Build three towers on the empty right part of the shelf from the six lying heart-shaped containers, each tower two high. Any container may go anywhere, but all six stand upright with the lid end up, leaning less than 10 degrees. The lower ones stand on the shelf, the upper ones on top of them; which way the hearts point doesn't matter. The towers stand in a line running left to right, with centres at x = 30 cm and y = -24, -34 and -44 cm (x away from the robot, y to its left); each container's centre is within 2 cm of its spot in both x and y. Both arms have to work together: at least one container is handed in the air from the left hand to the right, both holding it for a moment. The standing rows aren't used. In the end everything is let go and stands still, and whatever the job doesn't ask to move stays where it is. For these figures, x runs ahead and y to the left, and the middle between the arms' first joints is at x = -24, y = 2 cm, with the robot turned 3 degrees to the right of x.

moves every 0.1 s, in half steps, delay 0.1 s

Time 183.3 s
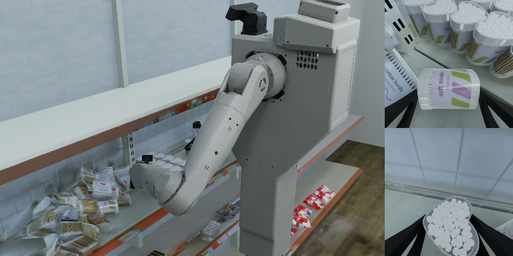C521 R493723771418543538541499591071e644674748 L452728677505562578600501493085e492667538

R516484491500500500508 L502500499500500500490
R532468479 L503500500500500500490
R544458473 L503500500500500500490
R545446453493490498500 L503500500500500500495
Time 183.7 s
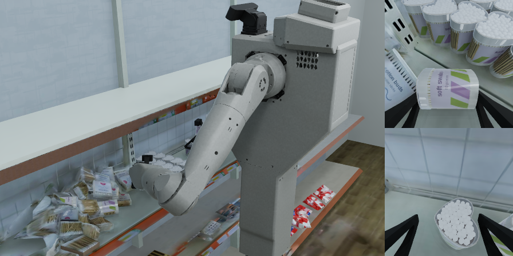C521 R496717768417542538541500591089e647672749 L452728677505562578600501493075e492667538

R540444436485482496500 L502500499500500500495
R528444433476474495500 L503478500500500500495
R514452435471468494500 L503454500500500500505
R503458436469464495500e510466525 L508408504502506503500
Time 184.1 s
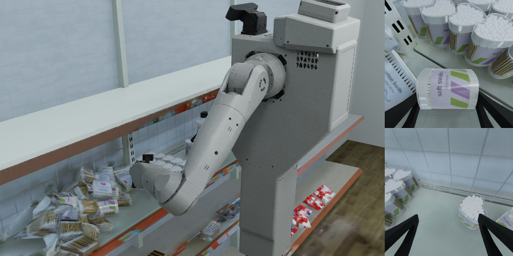C521 R501706754414547519528513595089e655663753 L454726678505562578600500493075e491666537

R495456439472466496500e500478520 L501376504507510510500
R491460437469468495500 L513388511518530521500
R487464428468466494500 L521410519525544531500
R481460437470466497500 L528436529528548534500
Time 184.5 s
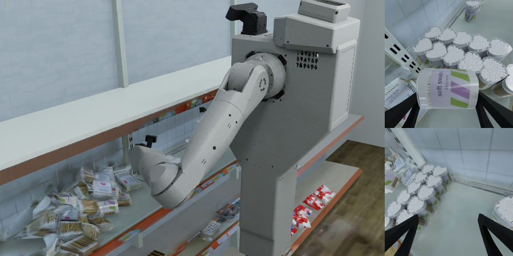C521 R501698740415551486505534594089e654658757 L456704680511555583597512479075e487660534

R478456439470466497500 L536444538530548535500e485510523
R478462447473472497500 L542456551532548534500e491530539
R479466448474474499500e460528499 L550468558532548534500
R481472450477478499500 L550480562532548534500
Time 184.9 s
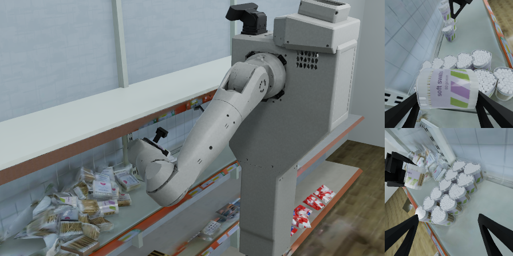C521 R498690728423547457485552584089e648660760 L465695687529543586578542453075e483661538

R480478453480480497500 L550482562532548534500
R482484459486486498500 L544488560530542530500
R479482468493492500500 L540490555527538527500
R482492479e478500511 L537492550521530522500
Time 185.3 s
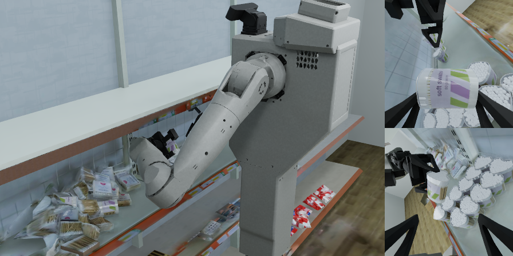C521 R495686719429542443476562575089e641664760 L475693698548535580547567443075e482669550

R487500482e482492516 L534494547516524515500
R492498499 L527494537511514509500
R494496509 L520494530505506504500
R500500507 L511498515
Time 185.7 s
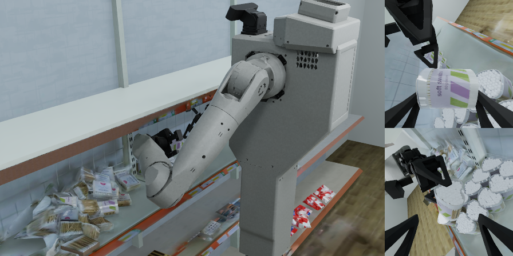C521 R492686715430541441475563573089e638665761 L482693706557532576531577444075e481674559

R501504504 L502498506
R501504504
R501502504
R501502504
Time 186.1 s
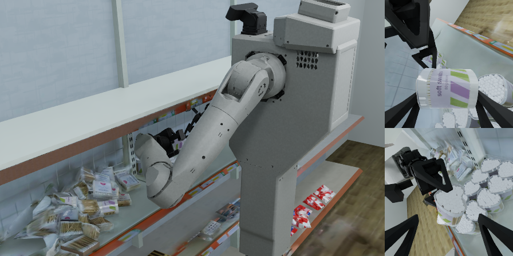C521 R492686715430541441475563573089e638665761 L484693707558532575531577444075e482675561

hold
hold
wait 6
R485510486499500498495
R471520474499500498495
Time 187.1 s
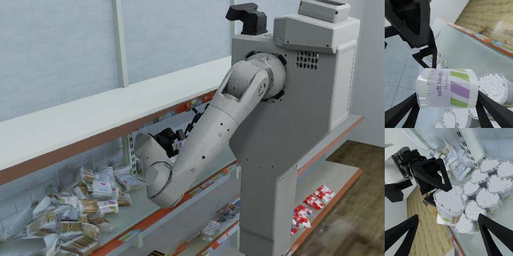C521 R492686716430541442476563574088e637665760 L484693707557532575531577444075e481675561

R456524463498500501490
R449522453497500502490
R457516462498500501490e456524490
R470508475498500501490e467508502
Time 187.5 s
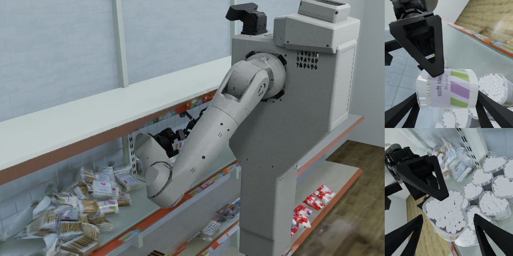C521 R485692709430541441477564573074e631671757 L484693707557532575531577444075e481675561

R482496493501500502490
R489492505502502503490
R497498500501500502490
R500500497500500500490
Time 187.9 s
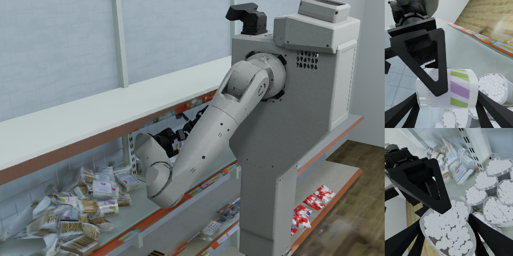C521 R482692707430541442476563574058e627672758 L484693707557532575531577444075e481675561

R500500497500500500490
R500500497500500500490
R499500498500500500490
R499500498500500500495
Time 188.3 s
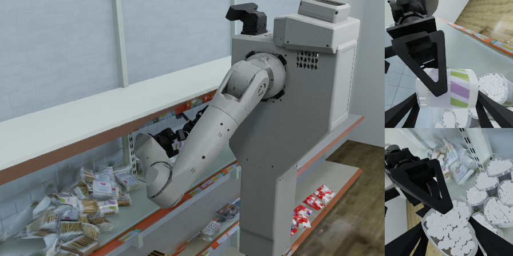C521 R482692707430541442476564573050e627672758 L484693707557532575531577444075e481675561

R499500498500500500495 L500500500500500500515
R502502499500500500495 L499500498500500500515
R511502512500500500505 L488494484500500500510
R519500523 L479488468
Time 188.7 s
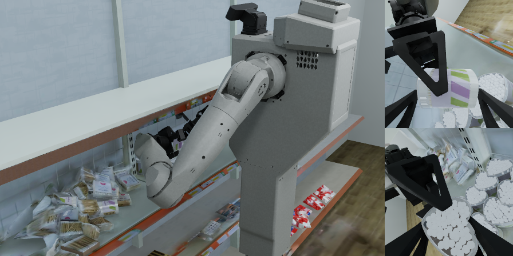C521 R482692707430541442476564573050e628671758 L483693707557532575531577444088e481674560

R528502549510508503500e540462525 L468490442501486492500
R532502568521516505500e553454525 L467494428500472483500
R525502544514510502500 L489514441497480485500
R516504538522516503500 L509530451495480484500
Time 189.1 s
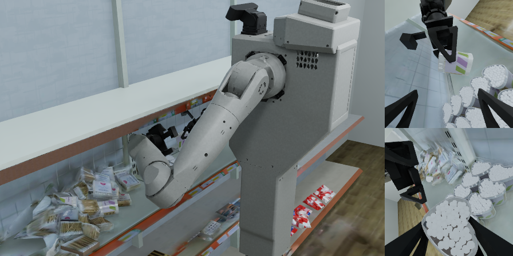C521 R486692716426543448479558578050e633666761 L474686700550526583540578452088e481669552

R506502518516512505500 L510514473500480483500
R511496522522518506500 L507506465502474479500
R508500521515514504500 L501514464497476482500
R509500533524518505500 L504518462497472480500
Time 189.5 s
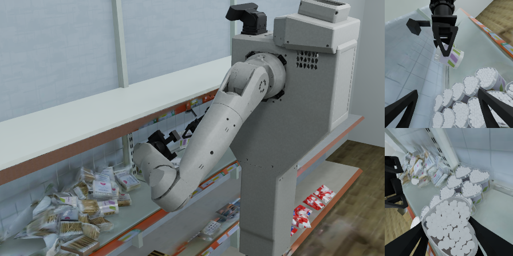C521 R488693723419548465488545589050e638664762 L474689692538521590557571459088e487666541

R507500520516512505500 L509516469500476483500
R507498530525518507500 L513518463500474480500
R506500518517512503500 L508518467499476481500
R509502526521516505500 L510518463499474478500
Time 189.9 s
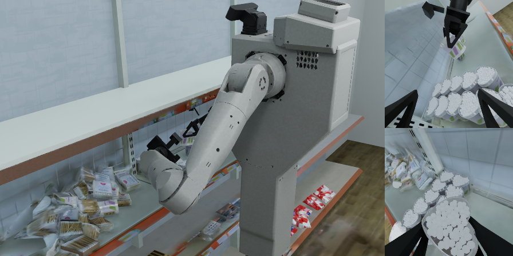C521 R489693730415549483498530595050e641663761 L473691687522516596572564473088e494663532

R506500515514512505500 L512518469500478483500
R509502526522516506500 L514518465500474480500e550492463
R506502515515510504500 L510518470500478483500e545496470
R509504519515514504500e511510485 L511518465501470477500
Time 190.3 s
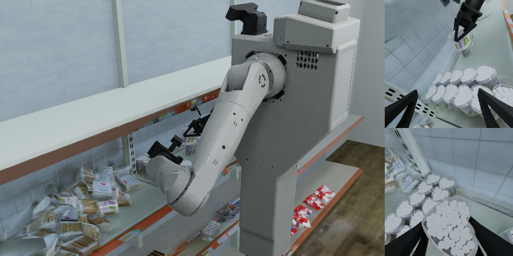C521 R490694736412548499508516598050e643663760 L473692681507513599582555487088e500660526

R512504526519518506500e513514481 L512520459500464473500
R513508528522518506500 L519522459501470474500
R513512515515512504500 L521522460500476480500
R509508513510508503500 L514518468499484486500
